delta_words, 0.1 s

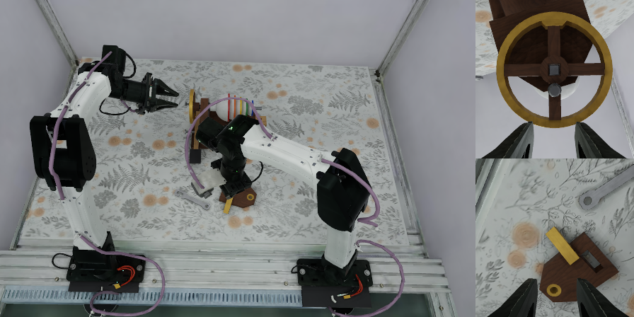R -3 836 371, -11 99 -13, -52 6 85, 28. L -157 759 619, 89 44 13, 1 -29 96, 30. Camera 956, 3 87 49, 100 -3 0

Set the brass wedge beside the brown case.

R right 9 down 11 away 6 tipaway 10 ccw 21 tipright 4 open 1 L right 0 tipaway 0 open 1
